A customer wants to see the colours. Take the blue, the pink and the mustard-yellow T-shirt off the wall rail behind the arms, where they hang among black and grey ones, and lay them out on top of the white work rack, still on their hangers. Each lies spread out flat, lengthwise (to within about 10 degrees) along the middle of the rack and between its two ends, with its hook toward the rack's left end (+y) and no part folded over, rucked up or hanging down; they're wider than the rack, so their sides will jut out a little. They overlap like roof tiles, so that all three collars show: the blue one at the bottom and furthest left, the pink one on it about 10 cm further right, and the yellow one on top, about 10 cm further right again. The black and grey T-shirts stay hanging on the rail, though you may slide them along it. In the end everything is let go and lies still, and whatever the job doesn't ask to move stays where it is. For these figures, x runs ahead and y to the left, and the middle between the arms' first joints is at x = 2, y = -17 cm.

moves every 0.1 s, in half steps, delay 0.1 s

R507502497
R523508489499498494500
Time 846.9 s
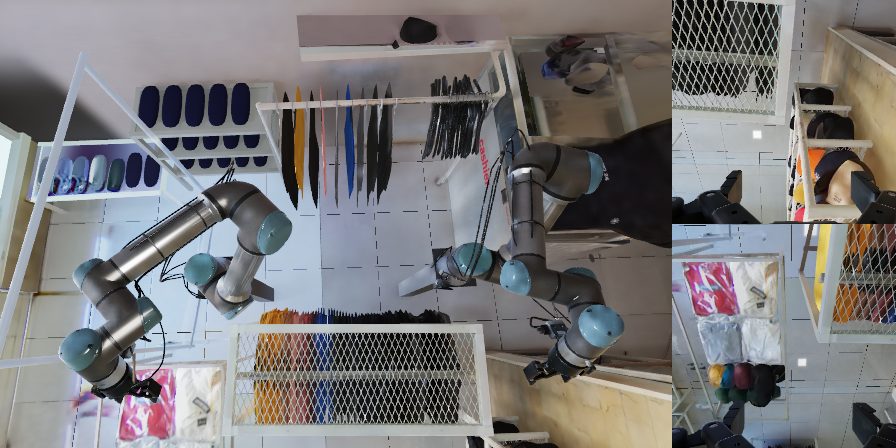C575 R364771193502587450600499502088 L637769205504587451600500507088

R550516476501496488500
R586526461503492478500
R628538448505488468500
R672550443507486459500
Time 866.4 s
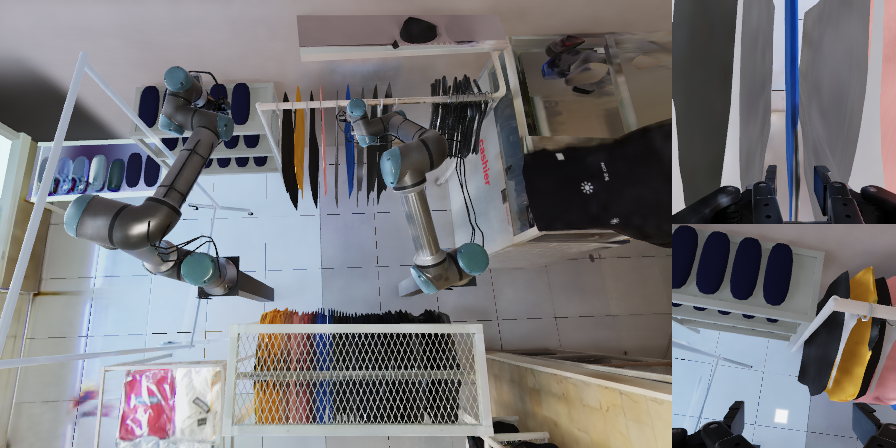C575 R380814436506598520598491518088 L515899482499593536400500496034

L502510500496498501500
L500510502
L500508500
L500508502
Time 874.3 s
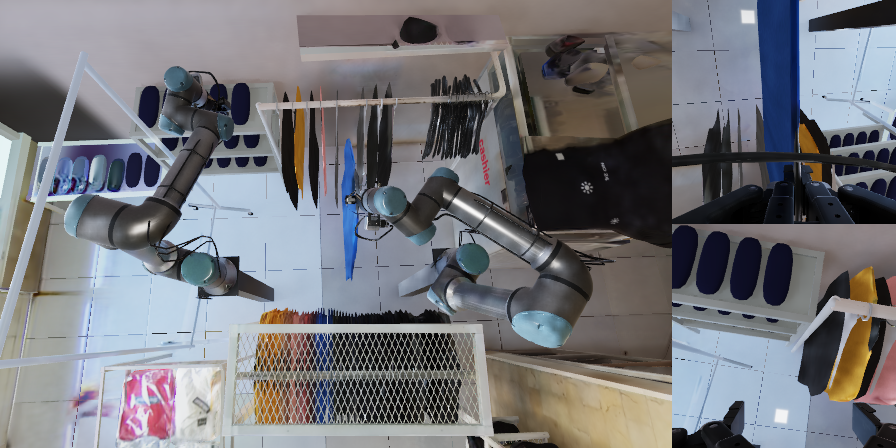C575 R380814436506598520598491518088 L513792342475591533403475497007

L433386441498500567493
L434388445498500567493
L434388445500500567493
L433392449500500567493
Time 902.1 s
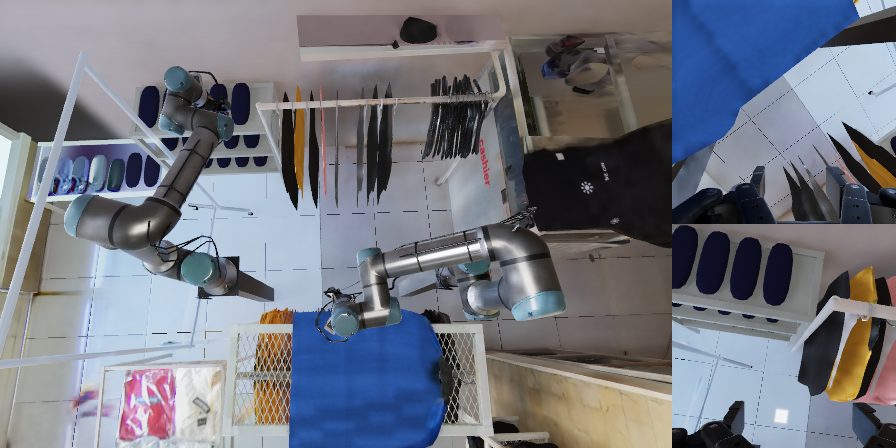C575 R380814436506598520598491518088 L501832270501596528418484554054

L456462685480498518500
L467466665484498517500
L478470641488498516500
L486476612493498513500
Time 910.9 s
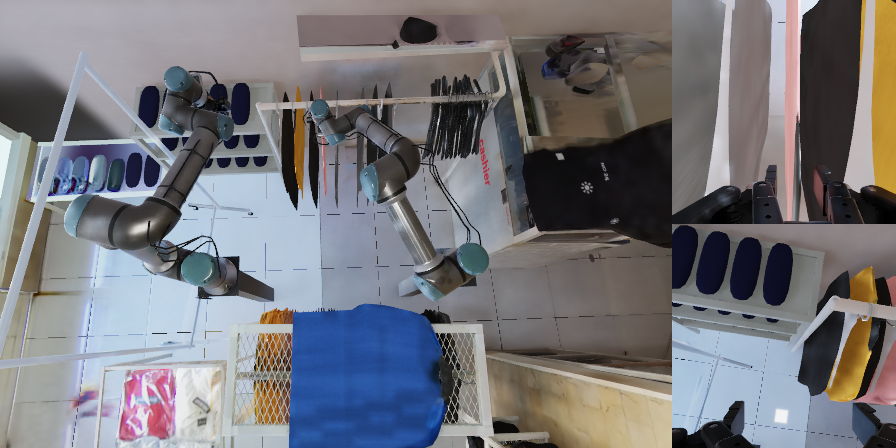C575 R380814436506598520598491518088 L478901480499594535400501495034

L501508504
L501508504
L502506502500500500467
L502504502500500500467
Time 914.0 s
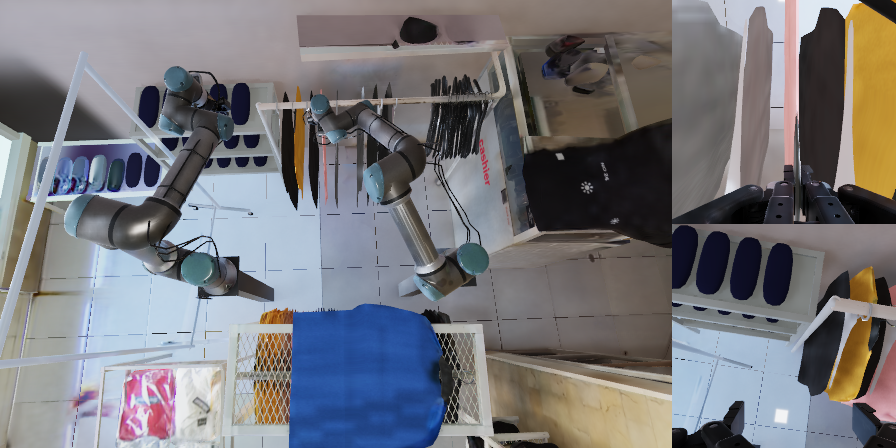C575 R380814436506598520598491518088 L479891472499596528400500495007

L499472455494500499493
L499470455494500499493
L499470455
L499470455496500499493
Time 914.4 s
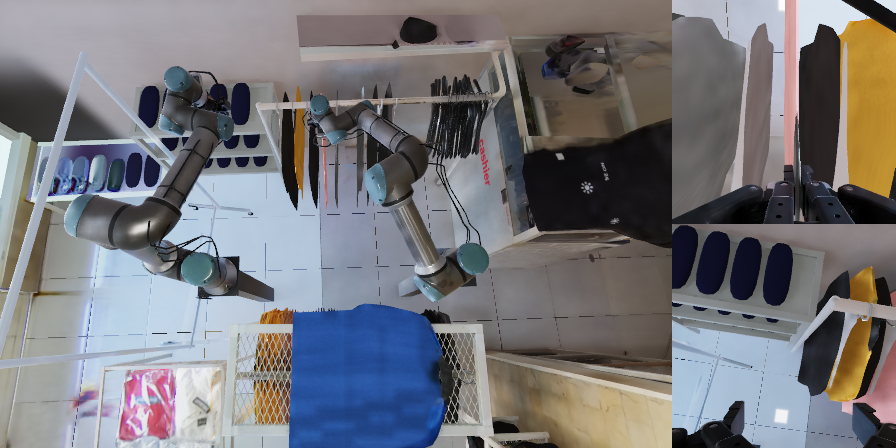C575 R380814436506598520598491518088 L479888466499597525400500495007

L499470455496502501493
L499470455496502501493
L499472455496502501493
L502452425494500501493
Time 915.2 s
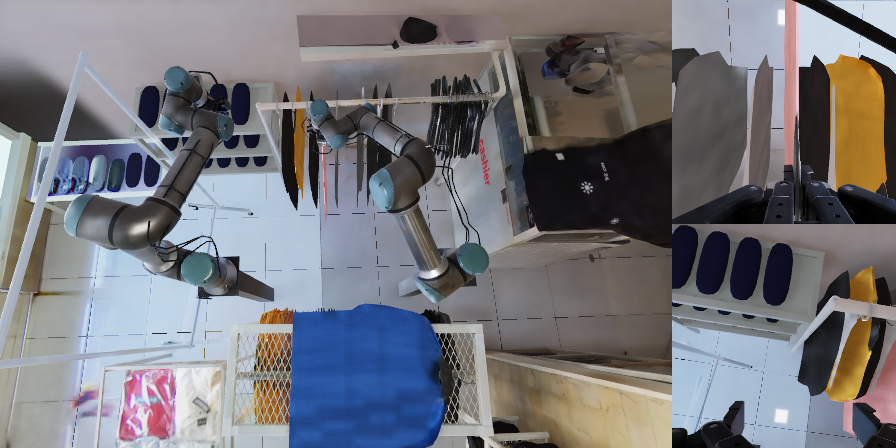C575 R380814436506598520598491518088 L479878450499598521400500496007

L504418376
L505414372
L505404360502502500493
L506394348
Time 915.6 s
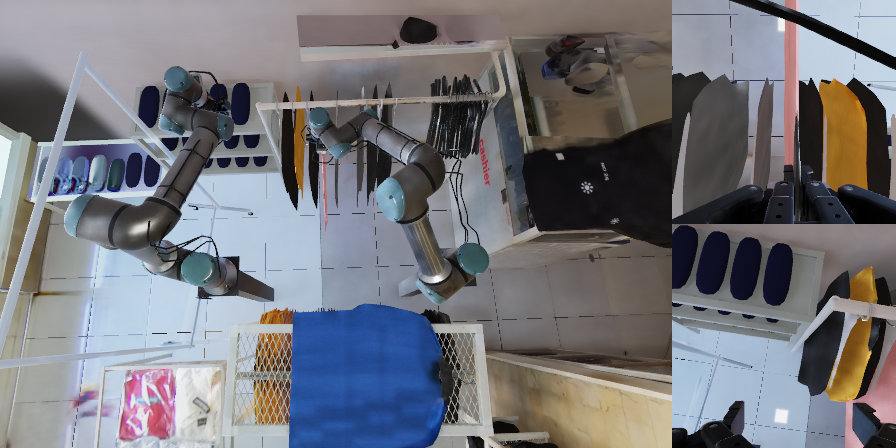C575 R380814436506598520598491518088 L479868435499598520400500496007

L505416380
L506414377504502499493
L506412375506500499493
L507402362508500500493
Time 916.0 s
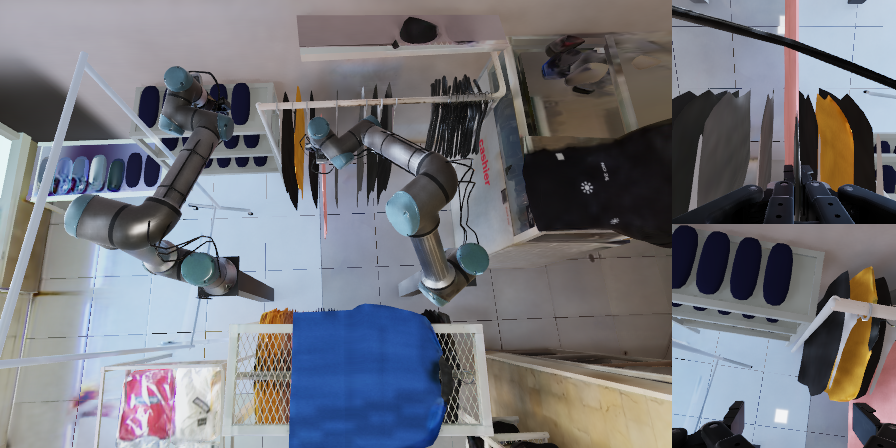C575 R380814436506598520598491518088 L480859420499598521400500496007

L508392350508500500493
L507416383508500500493
L508412379508500500493
L506410377508500500493
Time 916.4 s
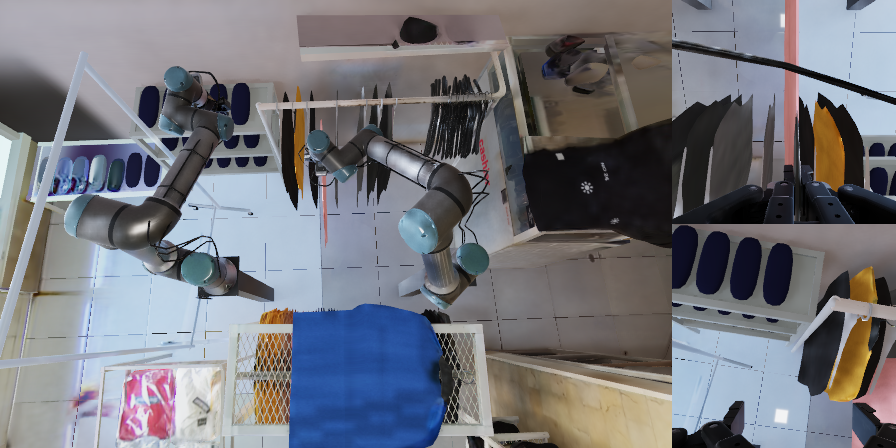C575 R380814436506598520598491518088 L481846403500597524400500496007

L507400362508500502493
L507392352508500502493
L507414383506500501493
L507412381506500501493
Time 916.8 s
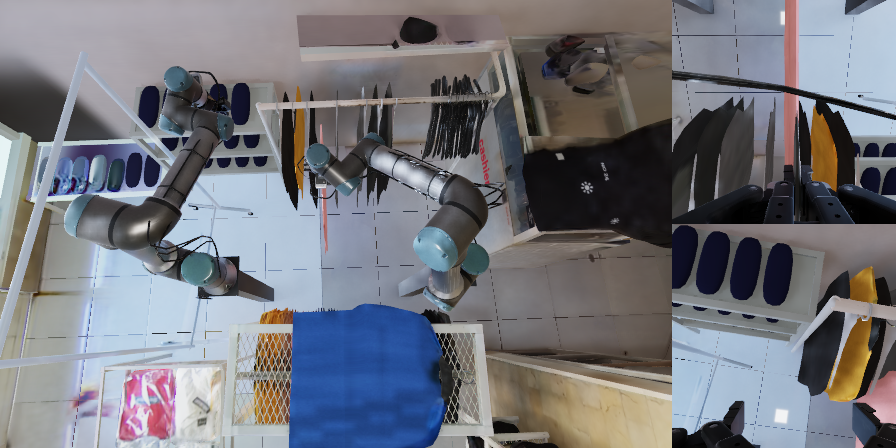C575 R380814436506598520598491518088 L481835387499596527400500496007

L508408377506500499493
L507398364506500499493
L507388354508500500493
L506412385
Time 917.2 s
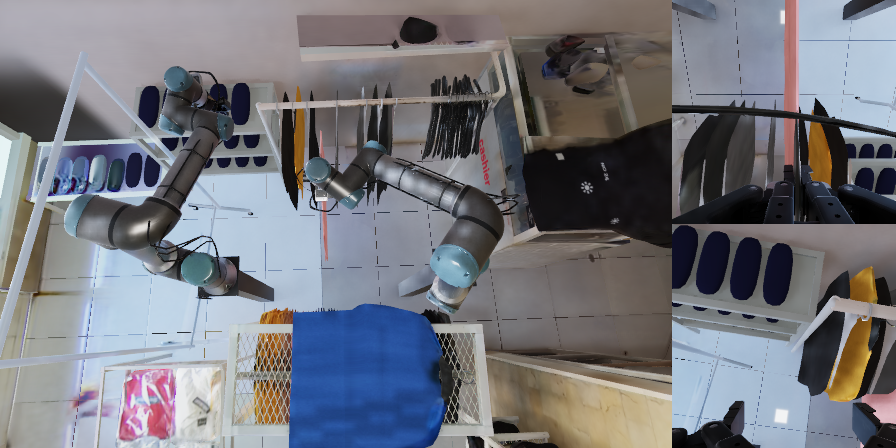C575 R380814436506598520598491518088 L482824372499596529400500496007

L506406385505500505493
L504398386506500511493
L501384382503500523493
L497370379503502535493
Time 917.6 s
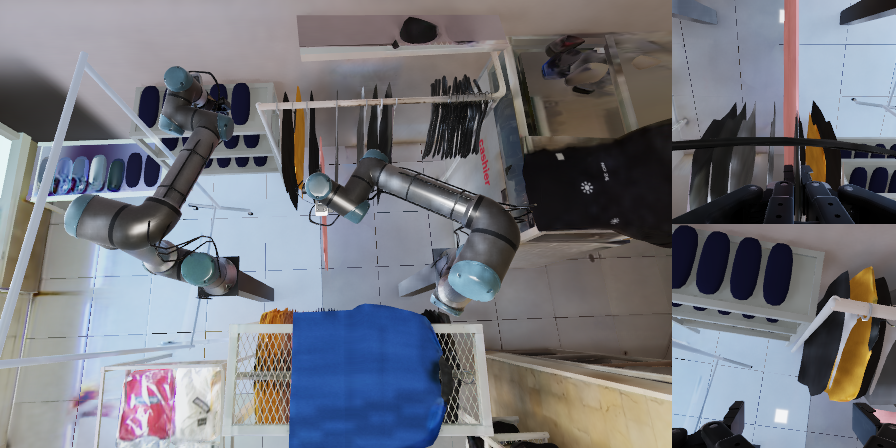C575 R380814436506598520598491518088 L482812358498595532400499496007

L496364385502502547493
L495362390500502555493
L491366408499500561493
L490374422498500565493
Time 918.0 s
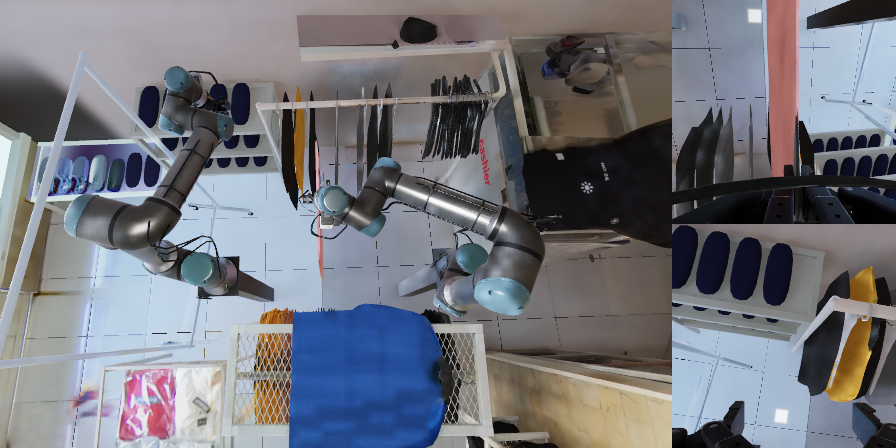C575 R380814436506598520598491518088 L482799346484593533401485497007

L490380434498500565493
L490384441498500567493
L489386447498500567493
L490388449498500567493
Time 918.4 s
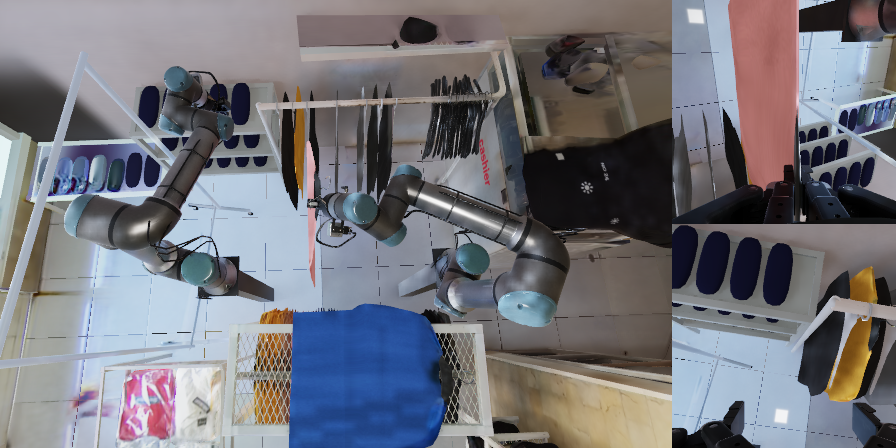C575 R380814436506598520598491518088 L480782336457584532410456497007

L490390453498500567493
L491394457498500567493
L490396459498500567493
L490398461498500567493
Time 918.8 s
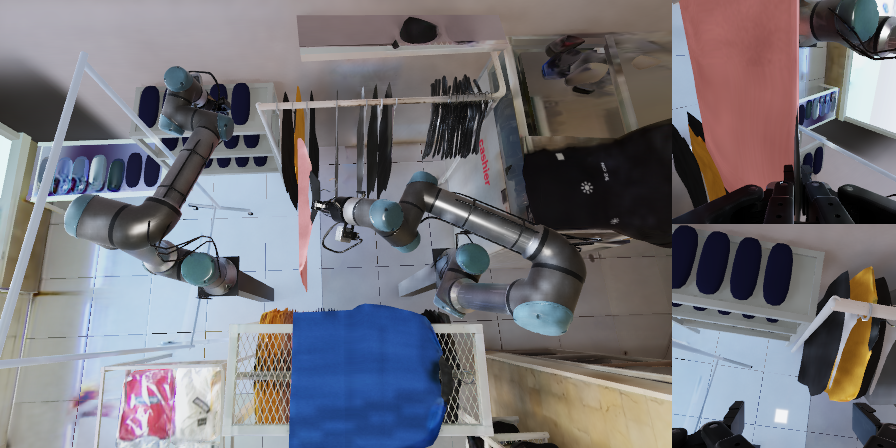C575 R380814436506598520598491518088 L478769330435570532426433498007

L491398463497500569493
L491398463497500569493
L491398463497500569493
L494398462498500567493
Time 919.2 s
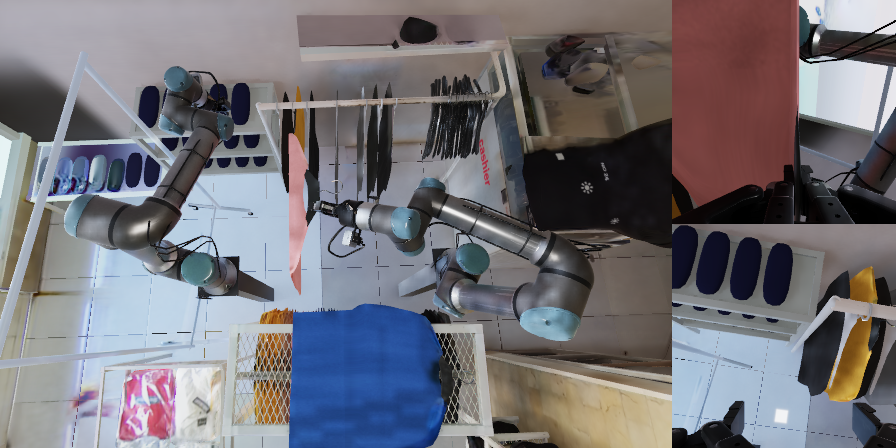C575 R380814436506598520598491518088 L477757326418549531448414498007

L494398462498500567493
L494398462498500567493
L494398462498498567493
L494398462498498567493
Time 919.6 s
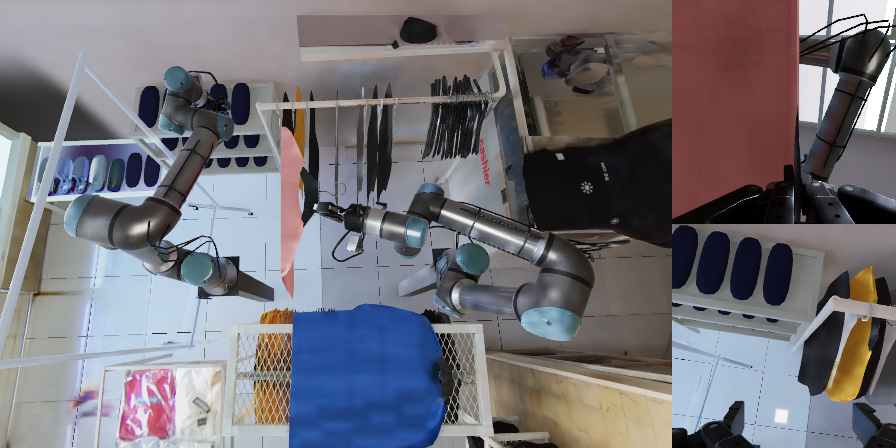C575 R380814436506598520598491518088 L476745322408524531474403499007

L496424471497498551493
L498448479499498535493
L501472488498500520493
L502486492498500510493
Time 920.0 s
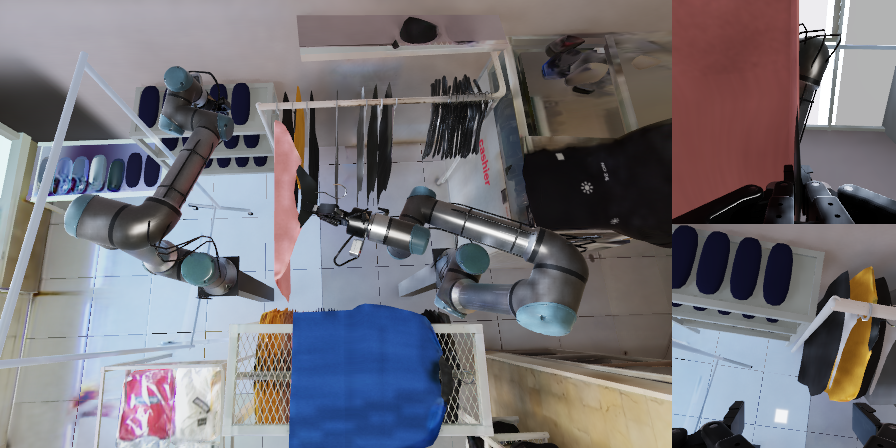C575 R380814436506598520598491518088 L475735318405503530496400500007

L501494496
L501498496
hold
hold
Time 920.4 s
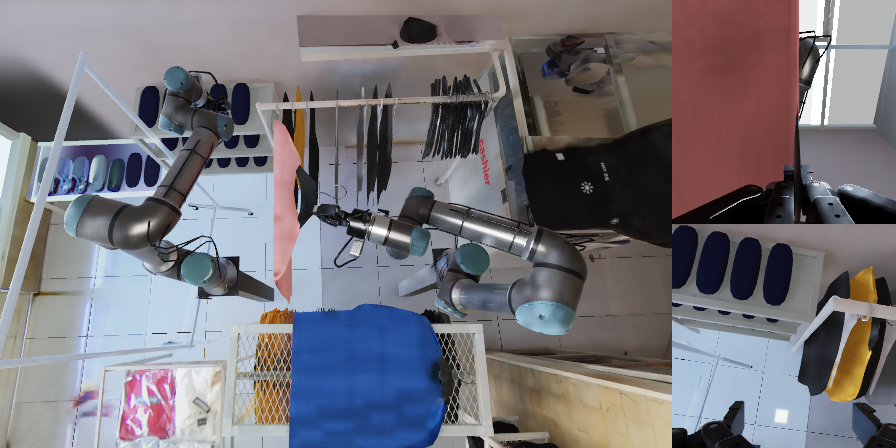C575 R380814436506598520598491518088 L475734318405501530499400500007

hold
hold
L494498499
L475490491
L448482477498500498493
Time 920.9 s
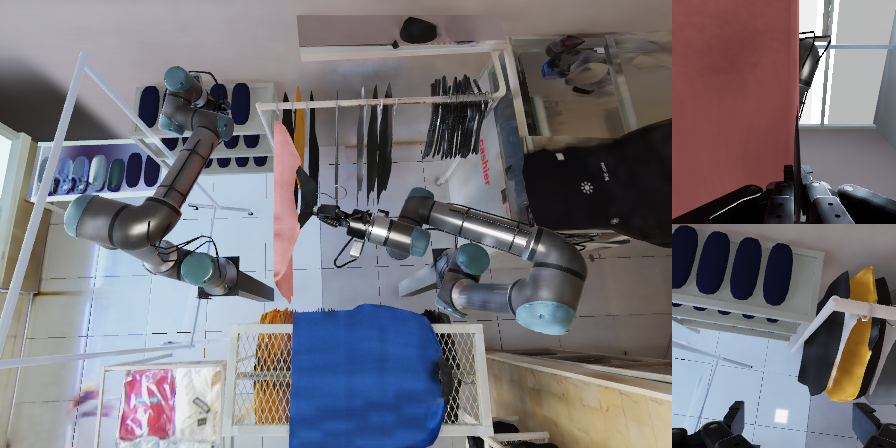C575 R380814436506598520598491518088 L475734317405501530499400501007

L414470455497500497493
L379462427495502495493
L350460390495502495493
L326460346495502493493
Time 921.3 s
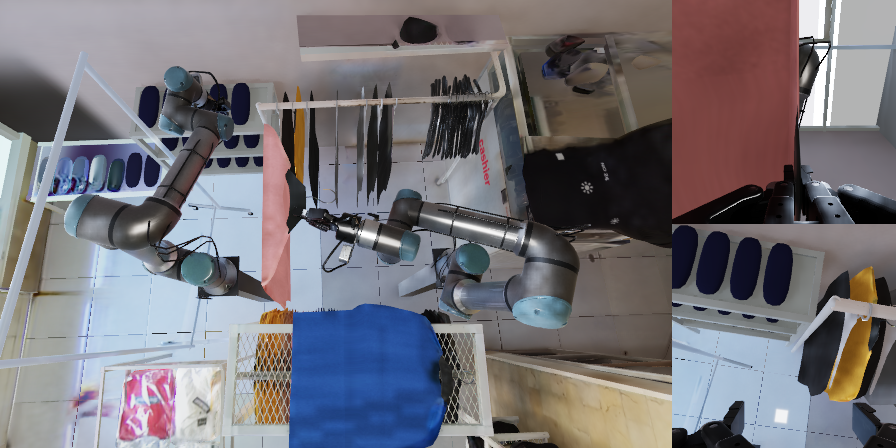C575 R380814436506598520598491518088 L466731313405502531498400502007

L316468297495502493493
L357478328497502493493
L364488287497502493493
L377498243497502493493
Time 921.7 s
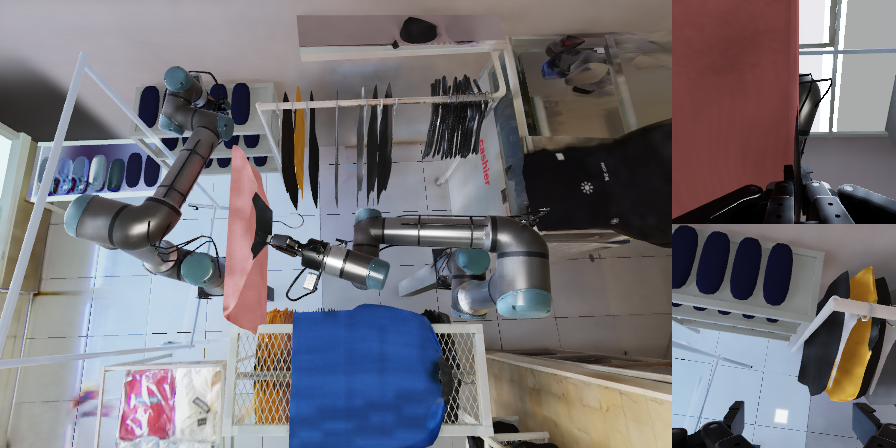C575 R380814436506598520598491518088 L445727293405506531495400504007

L409502286
L421510238501502494493
L450510303
L465518253
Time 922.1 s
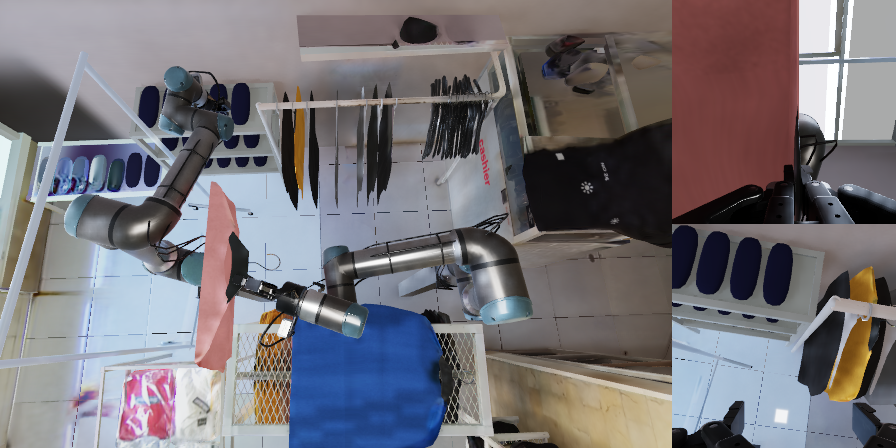C575 R380814436506598520598491518088 L432727265406508532493400505007

L487528209503502497493
L497524258
L522532226504502499493
L525526299
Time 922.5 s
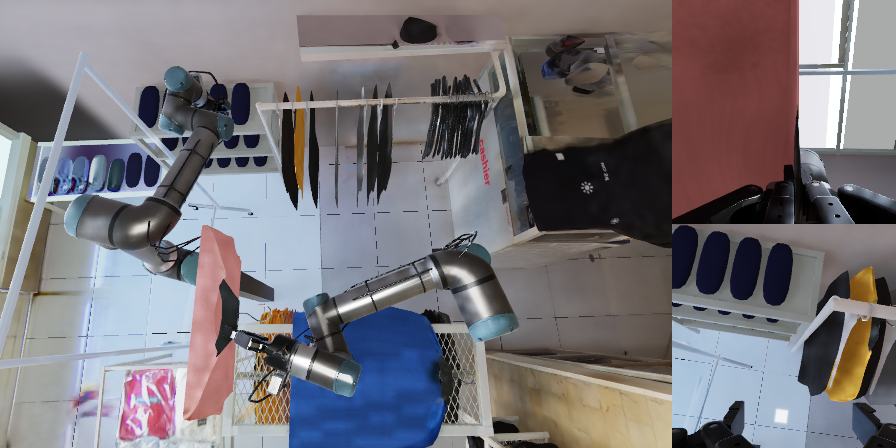C575 R380814436506598520598491518088 L429730235406510533491400504007

L546532275
L567536265504500499493
L582540260
L568532314
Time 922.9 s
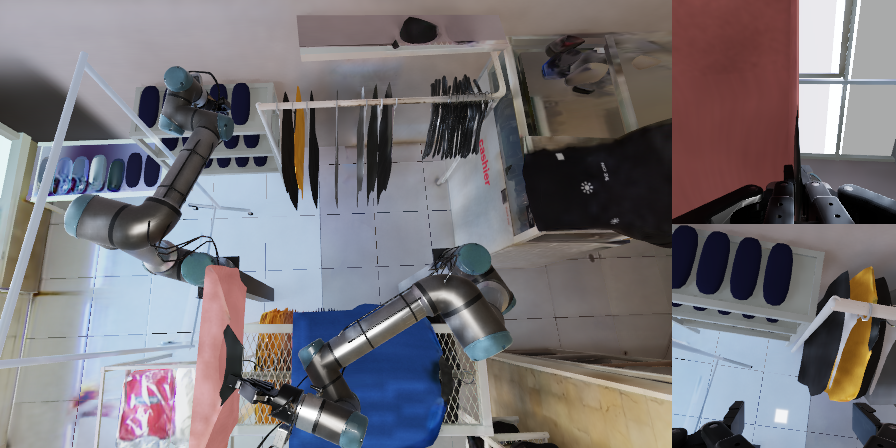C575 R380814436506598520598491518088 L434734208406509533491400502007

L566528342504500501493
L553520387
L537514424
L524508454
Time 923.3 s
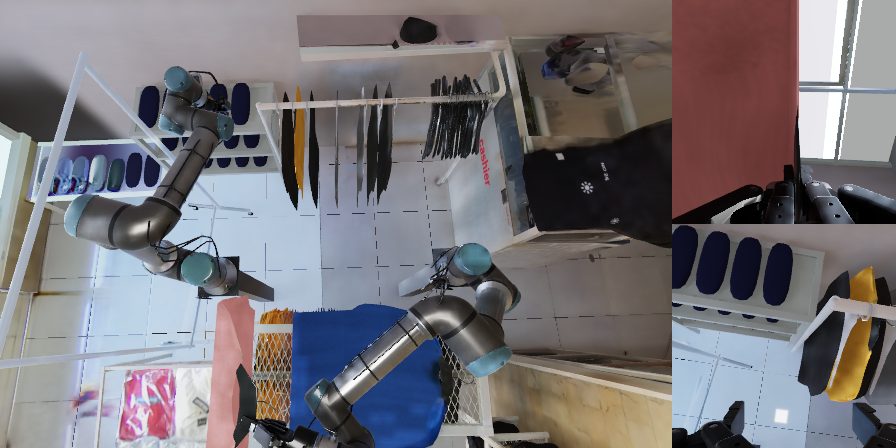C575 R380814436506598520598491518088 L442737187406509534491400501007

L511504476
L504502489
L501500494
hold
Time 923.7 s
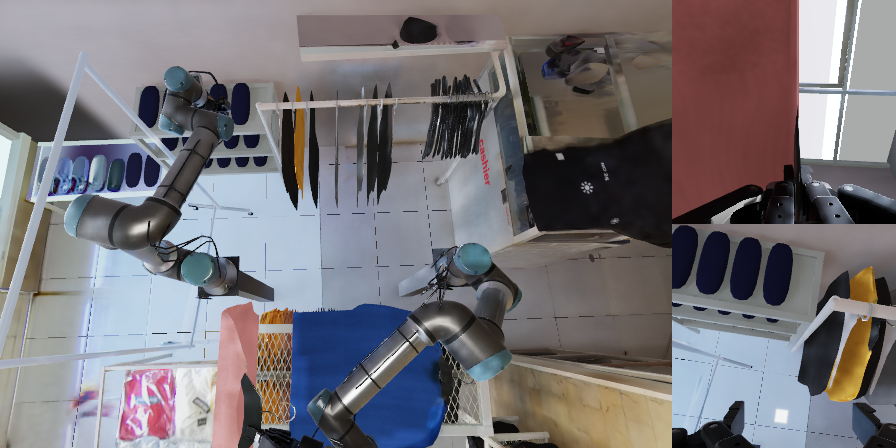C575 R380814436506598520598491518088 L444738183406508534491400500007

hold
hold
hold
hold
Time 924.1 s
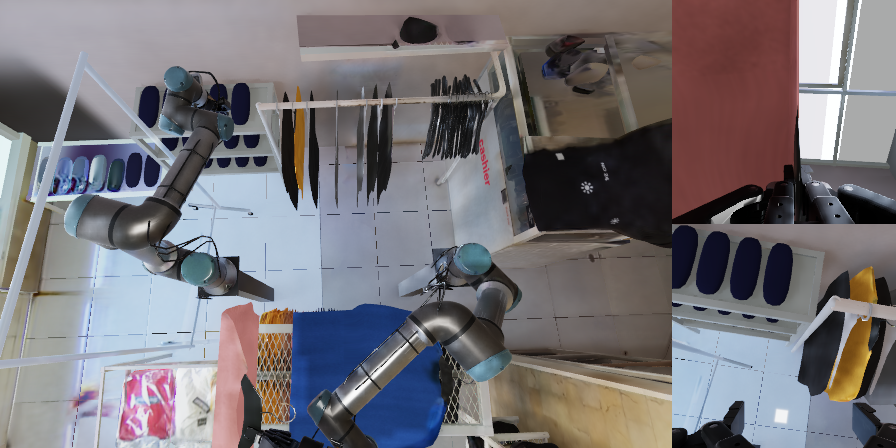C575 R380814436506598520598491518088 L444738183406508534491400500007

L508510502501500496493
L514520501501500494493
L522530501500500492493
L528532502500500492493
L530536502500500490493
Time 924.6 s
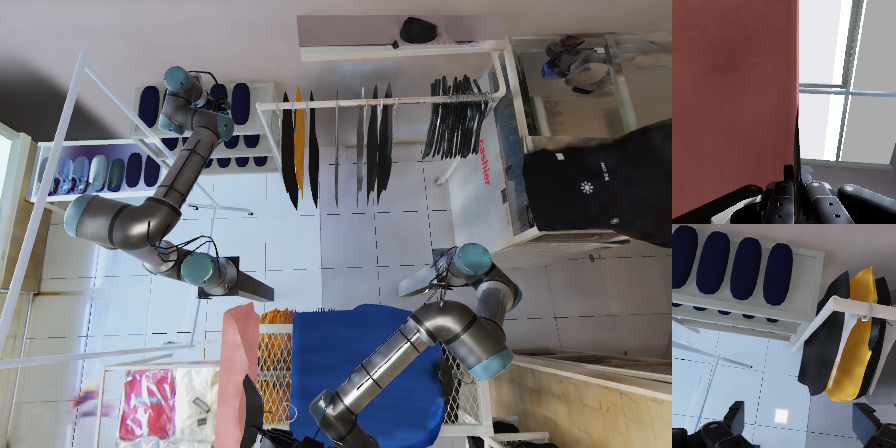C575 R380814436506598520598491518088 L445740182406510534489401500007

L532536503500500490493
L528532502500502492493
L532528503498502489493
L536526502499500487493
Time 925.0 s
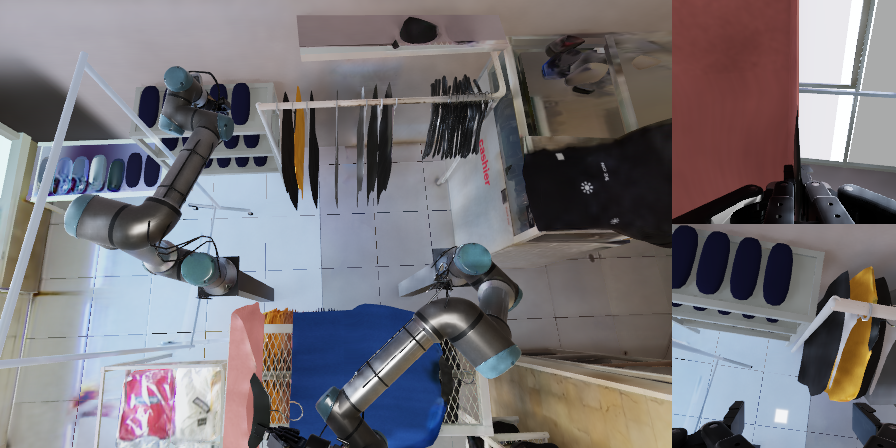C575 R380814436506598520598491518088 L448744182407514534485401499007

L540524503499500484493
L545524501500500482493
L545524501500500482493
L545526501500500482493
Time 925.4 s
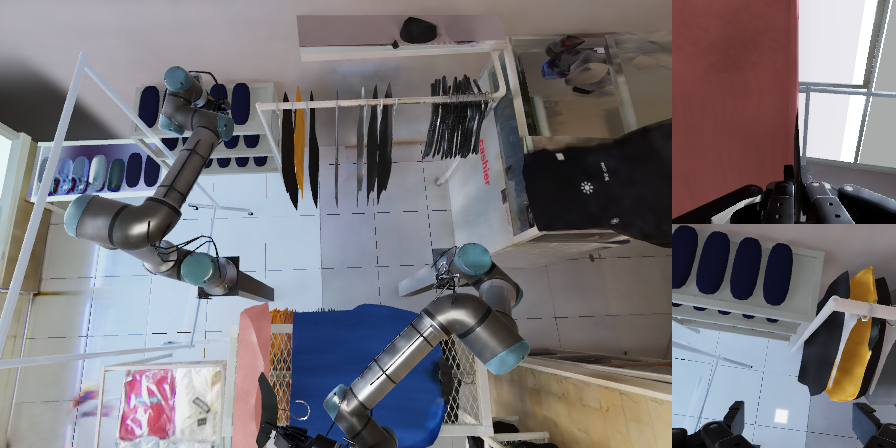C575 R380814436506598520598491518088 L453748183408520534479402500007

L536518502499500485493
L535520501499500487493
L535522501498500489493
L536526502500500492493
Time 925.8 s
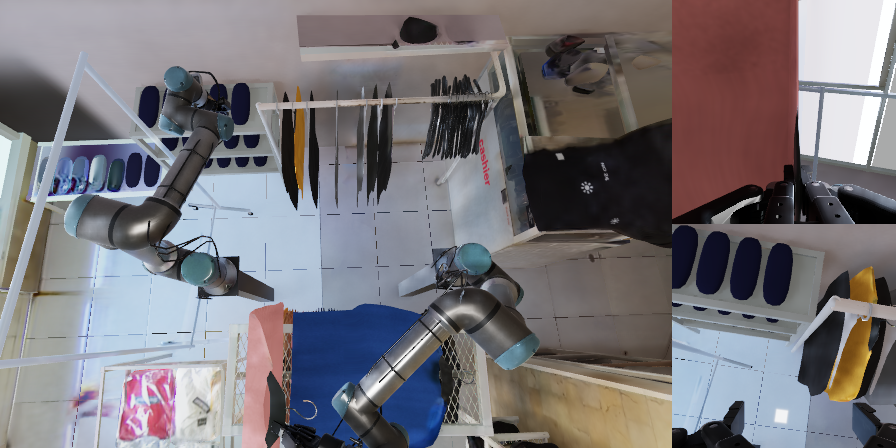C575 R380814436506598520598491518088 L458751183410526534472404500007

L538528502500500492493
L539530500500500492493
L539532500500500490493
L539532500500500490493
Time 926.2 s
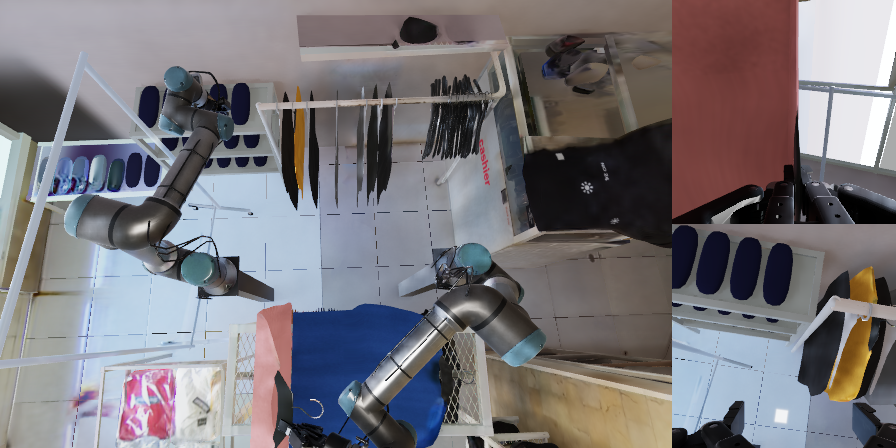C575 R380814436506598520598491518088 L462754183411529534469405500007

L536528502500500492493
L536528502500500492493
L536530502499500494493
L536530502499500494493
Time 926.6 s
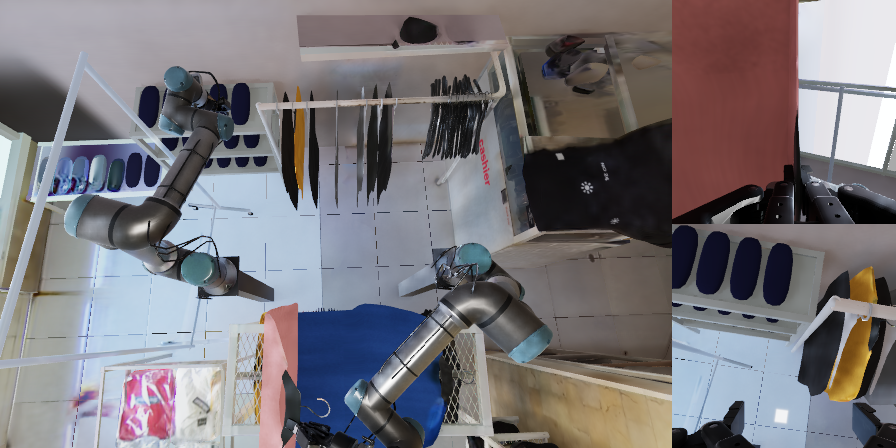C575 R380814436506598520598491518088 L466757183412532534465406499007

L538532502499500494493
L538532502499500494493
L538532502500500492493
L538534502498500491493
